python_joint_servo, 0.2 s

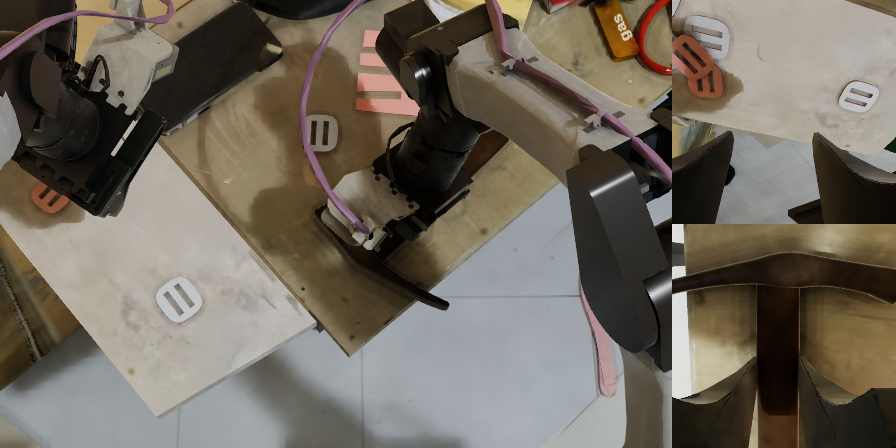R joints 28 121 87 -67 -26 -111, 299 -62 20, -35 31 -88, 69 73 -2, 29. L joints -5 91 72 -58 7 29, 297 239 116, 20 -15 -97, -57 -82 1, 58. Camera -16 13 882, 34 0 -94, 0 -100 0
right.servo_j([0.484, 2.119, 1.521, -1.162, -0.456, -1.945])
right.gripper.move(0.029)
left.servo_j([-0.086, 1.591, 1.253, -1.016, 0.129, 0.506])
left.gripper.move(0.058)

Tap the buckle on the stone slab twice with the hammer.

right.servo_j([0.482, 2.111, 1.522, -1.168, -0.457, -1.939])
right.gripper.move(0.000)
